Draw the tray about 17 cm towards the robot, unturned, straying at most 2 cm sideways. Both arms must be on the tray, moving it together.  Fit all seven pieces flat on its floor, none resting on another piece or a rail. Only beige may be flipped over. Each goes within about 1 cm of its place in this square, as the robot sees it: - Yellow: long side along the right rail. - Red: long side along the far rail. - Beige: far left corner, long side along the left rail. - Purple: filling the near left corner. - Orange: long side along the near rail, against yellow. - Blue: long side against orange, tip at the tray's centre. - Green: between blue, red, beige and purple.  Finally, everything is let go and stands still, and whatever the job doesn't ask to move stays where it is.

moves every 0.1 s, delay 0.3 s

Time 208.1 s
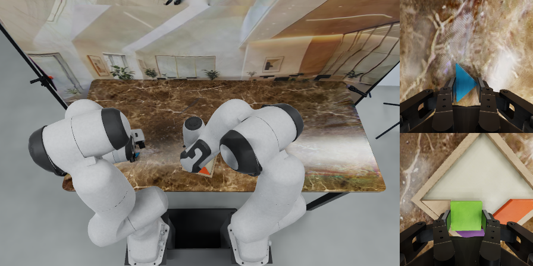C561 R496784370500600500549500413045e538630319 L419786371500600500536500407030e433627315

R500498500 L500490498
R499495500 L500490499
R500488500 L501489499
R501482499 L501488499
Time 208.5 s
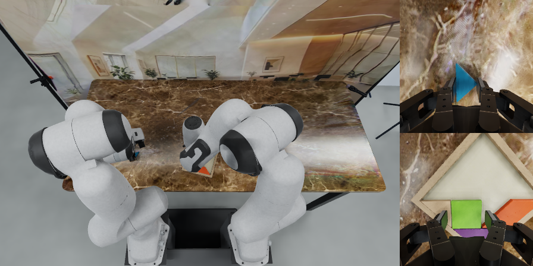C561 R496784370501600500549500413057e538629319 L419783371500600500536500407030e434626313

R501483498 L500490498
R501489498 L500494499
R501493499 L500496499
R501493499 L501496500
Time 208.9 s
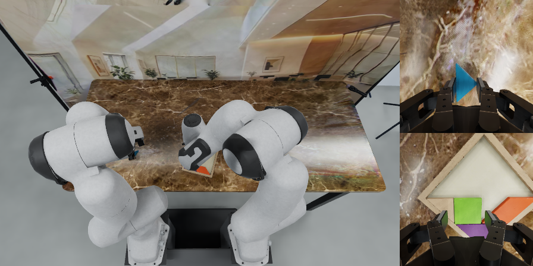C561 R495779370501600500549500413056e540628315 L419779371500600500536500407030e437624309

R500491499 L500495499
R500492498 L500495499
R501494499 L500496499
R501497499 L500498499
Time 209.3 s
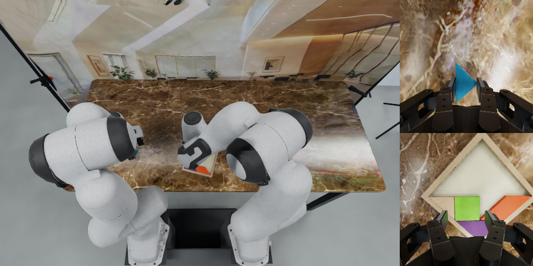C561 R495776370501600500549500413056e541626312 L419778371500600500536500407030e438624307

hold
hold
hold
hold
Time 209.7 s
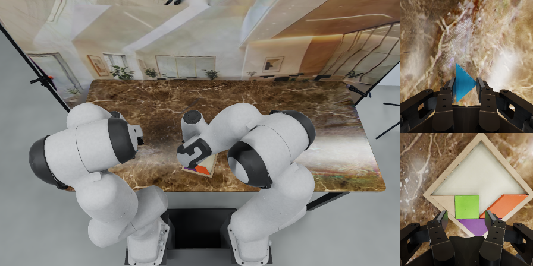C561 R495774370501600500549500413056e542625310 L419777371500600500536500407030e439623306

hold
hold
hold
hold
hold
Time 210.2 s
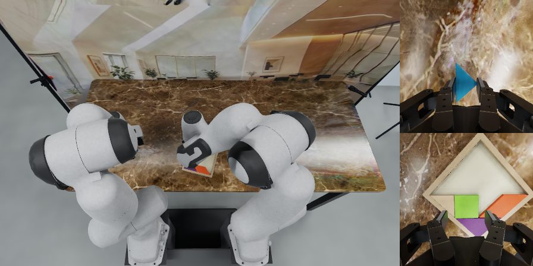C561 R495774370501600500549499413056e542625310 L419777370500600500536500407030e439623306

R511498500 L500500500500481500490
R522496501 L500500500500462500490
R533495502501500500505 L501499501500459500490
R534495503501500500505 L502499501500462500490
R523497502 L501500500500475501490
R524496502 L501501500500475501490
R528496502 L500500500500465500490
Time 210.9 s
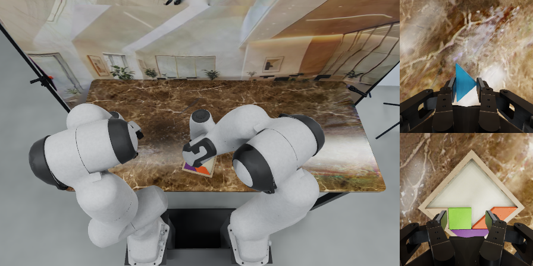C561 R505772371501600500549500413060e545624306 L419777371500600500578500437030e439623306

R527497502 L501500501500475500490
R526498502500500501505 L513498500500486500490
R526498502500500501505 L523496499500488501490
R525498502 L521496498500492501490
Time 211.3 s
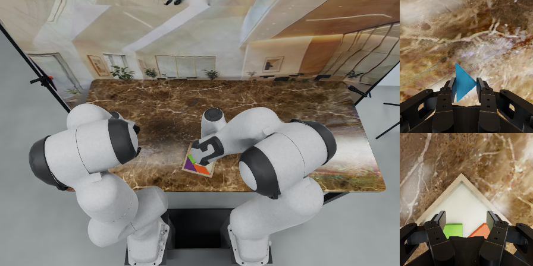C561 R515771371501600500549500413061e548623303 L419777370500600500596500473030e439623306

R524499502 L523495498500491500490
R522501502 L527495497500487500490
R527500503 L533494498500488500490
R528500503500500500506 L534494497500488500490
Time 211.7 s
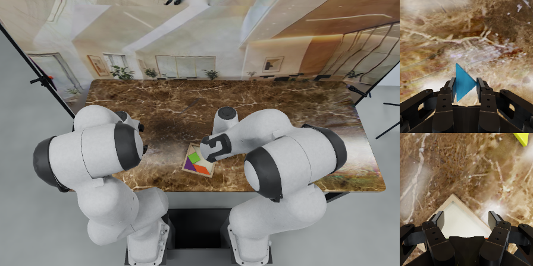C561 R527770372500600500549500413066e552622300 L426775370500600500599500489030e442622303

R526501502500500500506 L531495497500486500490
R526502502 L531496497500488500490
R526502503 L533496497500488500490
R525503502 L532497497500486500490
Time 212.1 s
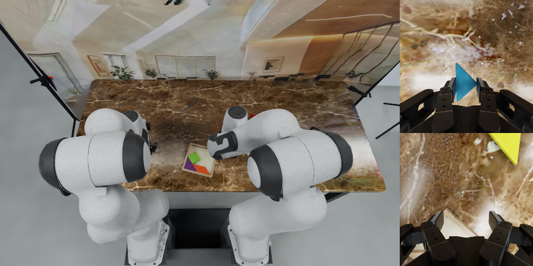C561 R537770373500600500549500413070e554621299 L439773369500600500599500511030e448621299

R524504502 L531498498500488500490
R524505502500500499505 L532499498500488500490
R522505503500500499505 L532499497500486500490
R521504503 L531500498500488500490
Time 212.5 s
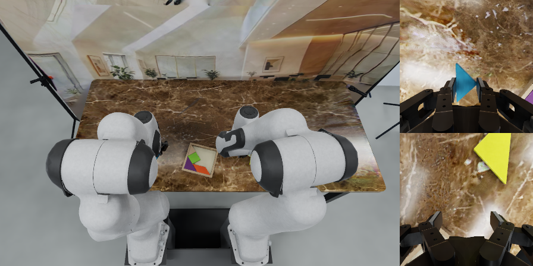C561 R548771374500600500549500413072e556621300 L452772368500600499596500529030e452621295

R520504504 L532500498500488500490
R519505503 L532502498500486500490
R518505503 L533503498500488500490
R518505503 L533504498500488500490
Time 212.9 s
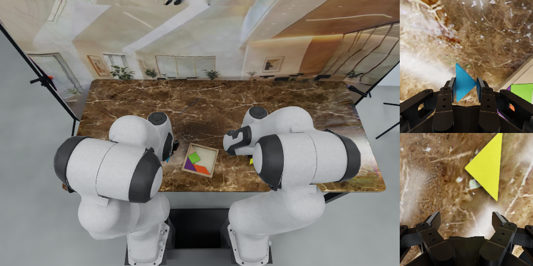C561 R557772374500600500548500412077e558622302 L465771367500600500588500547030e455621294

R517504503 L532504499500486500490
R515504503 L531504499500488500490
R515505503 L532505500500487500490
R514505503 L530506500501484500490
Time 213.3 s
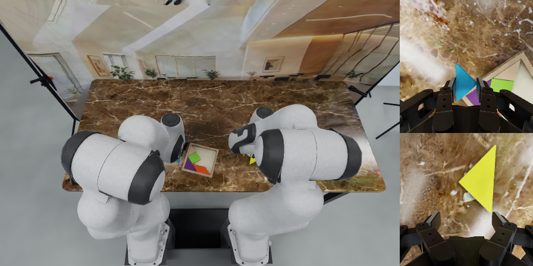C561 R564774375500600500548500413077e559622304 L478772365500600499577500563030e456622296

R512504502 L526506499501489500490
R511503502 L521504499500489500490
R508503502 L518503500500487500490
R509503502 L521504499500489500490
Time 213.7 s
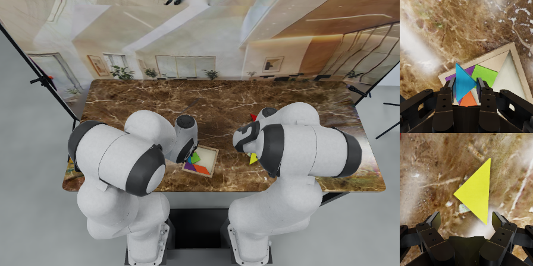C561 R570775376500600500548500413077e560623307 L491774365500600500563500578030e456623302

R506502502 L512503499500494500490
R505502502 L507502501500493500490
R505502502 L508502501500491500490
R506502502 L512503500500492500490
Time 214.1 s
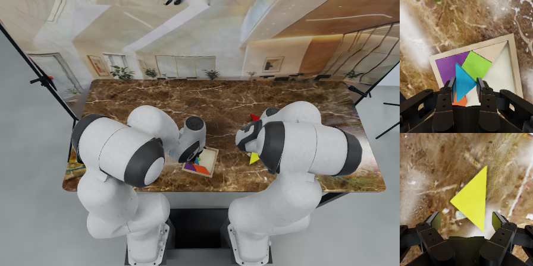C561 R574776376500600500549500413077e561623308 L498775364500600500550500587030e456624307

R505502502 L510503500500493500490
R503502501 L505502501500495500490
R503502501 L506502500500493500490
R504501502 L508502500500490500490
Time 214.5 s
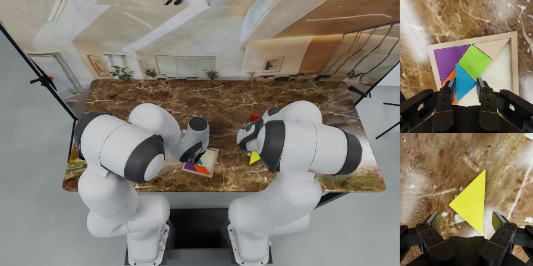C561 R575776376500600500549500413077e561624309 L501776364500600500539500592030e456625309

R505502502 L508502500500490500490
R503502501 L505502500500495500490
R501502501 L502501500
hold
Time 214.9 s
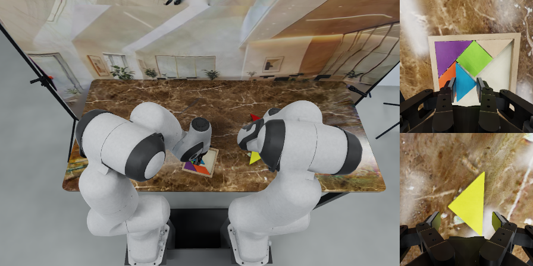C561 R576777376500600500549500413077e561624309 L503777364500600500528500596030e456625310

hold
hold
hold
hold
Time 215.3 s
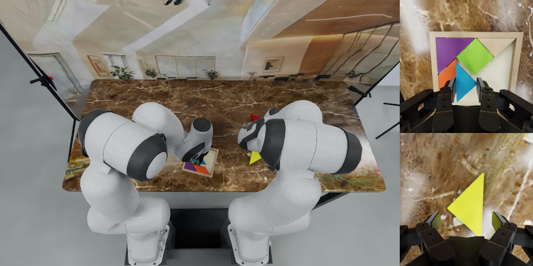C561 R577777376500600500549500413077e561624310 L504777364500600500526501597030e457625311

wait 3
R500508501 L501506500
R500516501500500501500 L502511499
R500521501 L503513498
R500519501 L501510500
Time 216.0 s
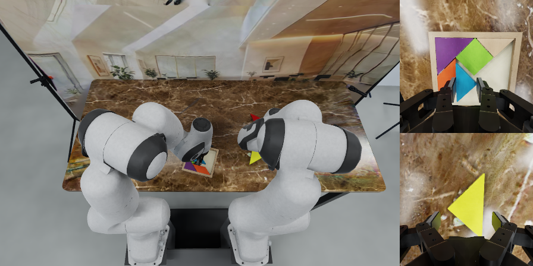C561 R577778376500600500548500413077e561624311 L504777364500600500525500597030e458625311

R500512501 L499506502
R500508501 L500506501
R500504501 L500505500
R500502500 L500503500
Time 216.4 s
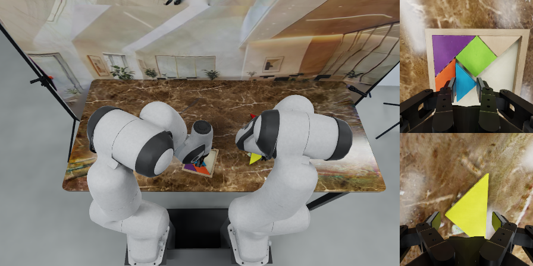C561 R577785377500600500548500412077e561628319 L505781363500600500525500597030e461627314

L498501500
L497501500e506499495
R500500500500499500460 L496501499e507499493
R500500500500499500460 L497500498
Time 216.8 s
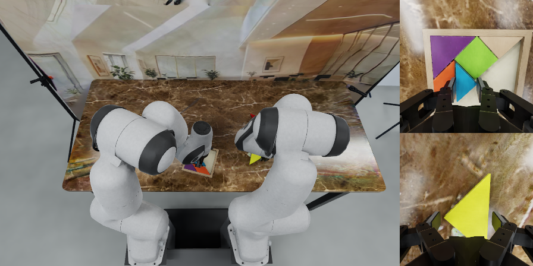C561 R577787377500600500548500412077e562629322 L504783364500600500525500597030e462628315

R500500500500500500460 L496499498
R500500500500500500460 L496499500
R500499500500500500460 L498499500500501500514
R500497500500500500460 L500500499500501500511
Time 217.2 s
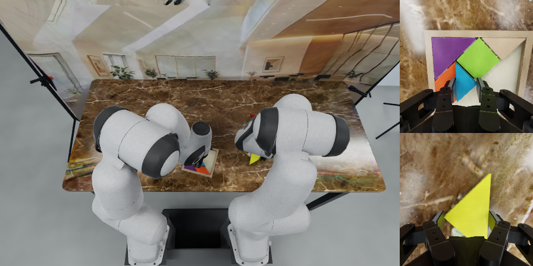C561 R577787377500600500549500413064e562629322 L504783363500600500525500597030e464628314

R500494500500500500460 L500500499500500500511e507499494
R500491499 Le508499493
R500489499 L501497499
R499489499 L499495501
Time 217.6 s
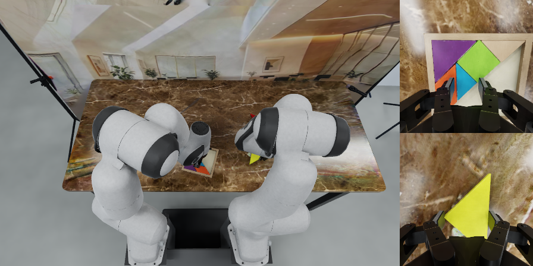C561 R577787377500600500549500413064e562628321 L503783364500600500526500597039e464628313

R499489500 L495488503
R500488499 L498483501
R500490499 L499484500
R500493499 L498490500
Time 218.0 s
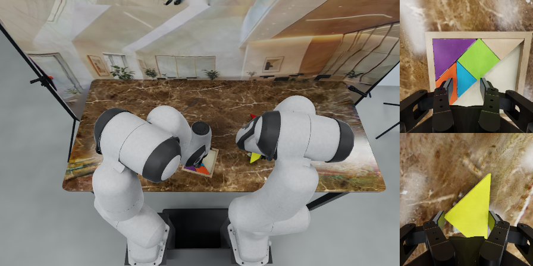C561 R577783377500600500549500413064e561627317 L503782363500600500526500596041e465627311

R500496499 L498495499
R500496500 L499494500
R499495500 L499491500
R499495500 L499492500
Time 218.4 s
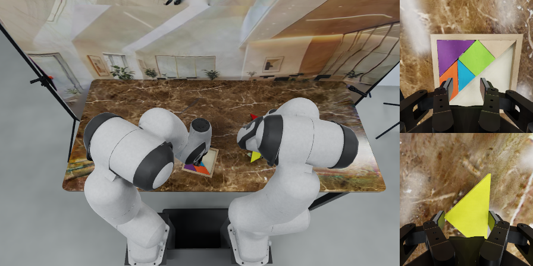C561 R577780377500600500549500413064e561625313 L503776363500600500526500596041e461624306

R500496499 L499495500
R500497499
hold
hold
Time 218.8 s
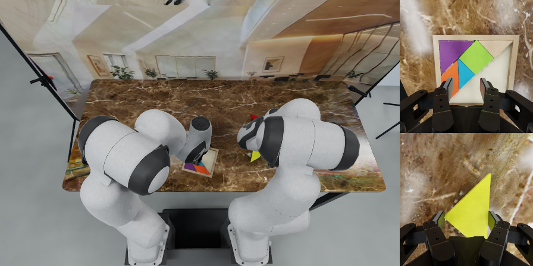C561 R577779377500600500549500413064e561625312 L503774363500600500526500596041e460624304

hold
hold
hold
hold
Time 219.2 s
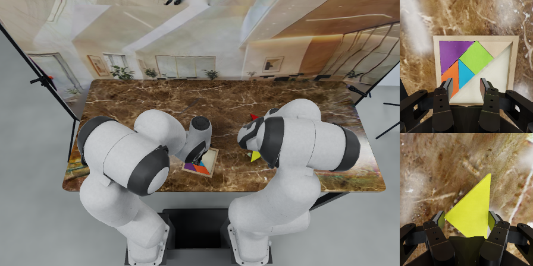C561 R577778377500600500549500413064e561624311 L503773363500600500526500597041e459623303

hold
hold
R487497498500495500490 L488494501500500500505
R474494496500490500490 L475489503500500500505
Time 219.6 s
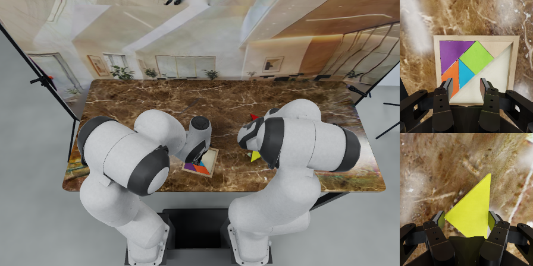C561 R577778377500600500549500413064e561624311 L503773363500600500526500597041e459623303

R465492494500488500490 L465484503500500500512
R466493494500489500490 L465485503500500500509
R471494495500490500490 L471488502500500500506
R469495496500490500490 L469489503501500500509
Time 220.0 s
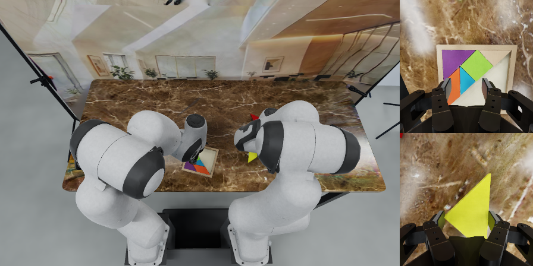C561 R570776376500600500557500418064e560623308 L496770364500600499526501597048e456622300

R468496495500489500490 L467489503501500500509
R470497495500490500490 L468490502500500500506
R470498495501490500490 L469491503500501500509
R468499495500489500490 L468492503500501501509
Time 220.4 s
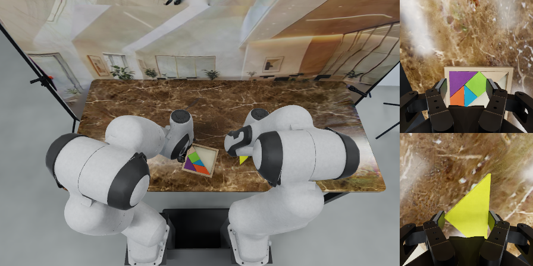C561 R556774373500600500570500429064e557622303 L484765366500600500526500597062e448621292

R469500496500490501490 L468494503501500501505
R469502496500490501490 L468495502500500500509
R469504496500489500490 L468497503500500500509
R468505496500490500490 L469497503500500500509
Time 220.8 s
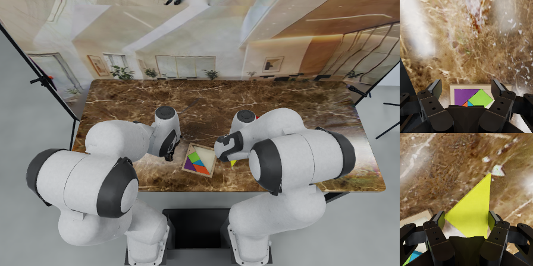C561 R545773371500600500580500440064e555622301 L472762367501600499526500597073e443620287

R468506497500490500490 L469498503501500501505
R472506498500490500490 L472499502e501500495
R473507498500491500490 L473500502e502500497
R482505499500494501490 L482500502
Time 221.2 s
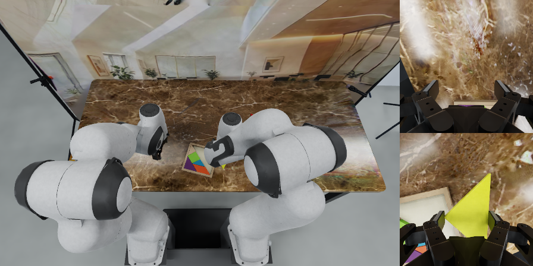C561 R530774369500600500589500455064e551622302 L458760368501600500526500597082e440620283

R486504500500496501490 L488500502
R487504499500496500490 L488500502
R485505499500496500490 L486501502
R489504500500497500490 L488501501
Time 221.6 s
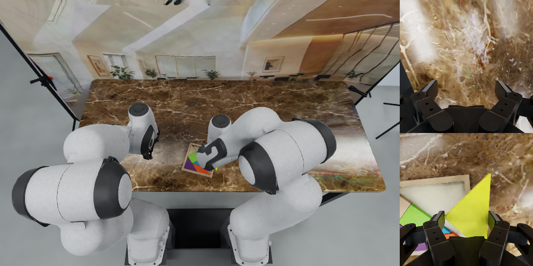C561 R521776367500600500594500465064e549623305 L449760369500600500526500597085e440621282

R493503501500498500490 L491501501
R493502500500498500490 L492501502
R491503499500498500490 L492501501
R491503500500497501490 L492501502
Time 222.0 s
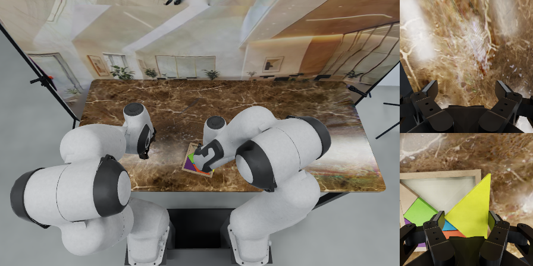C561 R516777367500600500595500470064e547624307 L444760369500600500526500597085e439621282

R492503501 L493500501
R496502501 L495501501
R498501501 L498501501
hold
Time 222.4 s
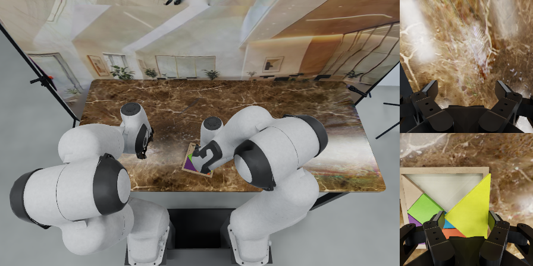C561 R514778366500600500596500473064e546624308 L442760370500600500526500597085e439621282

hold
hold
hold
hold
hold
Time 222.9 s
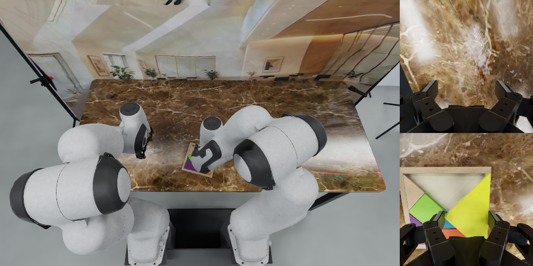C561 R513778366500600500596500474064e546624308 L441760370500600500526500597085e439621282

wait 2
R499504500502500500490
R498508501504499500490
R500510500505499500490
R501508499504500500490
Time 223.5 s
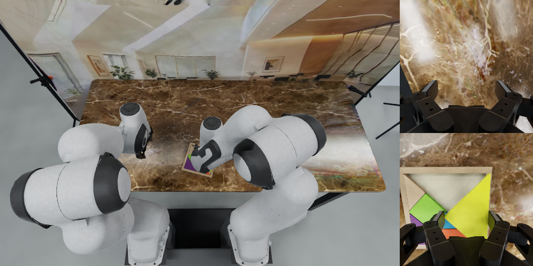C561 R513779366499600500596500474064e546624309 L441760370500600500526500597085e439621282

R501505500
R500505499
R500505500
R500505500
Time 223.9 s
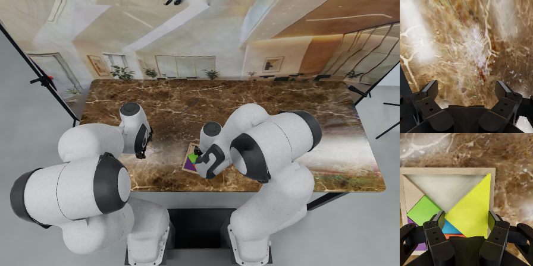C561 R512782367499600505597502475064e544626313 L441760370500600500526500597085e439621282

R500503498
R500501495
R501499494
R501499494
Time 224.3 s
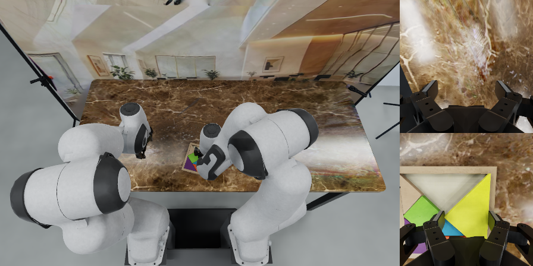C561 R512784366499600506597502475064e544627315 L441760370500600500526500597085e439621282

R501499497
R501500499499500499490
R501500500498500499490
R500501500497500499490
